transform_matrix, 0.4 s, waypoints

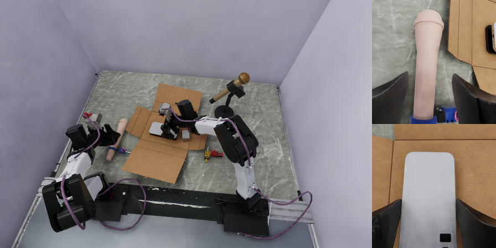R 331 86 45, 12 85 -52, 99 -15 -2, 72. L 263 327 70, 85 -24 -46, -9 -94 33, 57. Camera -173 -46 924, 53 2 -85, 8 -100 2
right matrix: 0.095 0.988 0.123 0.331 0.509 -0.154 0.847 0.086 0.856 -0.018 -0.517 0.045; gripper: 0.072
left matrix: 0.515 -0.086 0.853 0.263 0.239 -0.941 -0.240 0.327 0.823 0.328 -0.464 0.070; gripper: 0.057

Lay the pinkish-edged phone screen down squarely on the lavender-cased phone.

right matrix: 0.088 0.989 0.122 0.332 0.506 -0.150 0.849 0.088 0.858 -0.013 -0.513 0.038; gripper: 0.031
left matrix: 0.507 -0.122 0.853 0.278 0.220 -0.939 -0.265 0.323 0.833 0.322 -0.449 0.049; gripper: 0.058
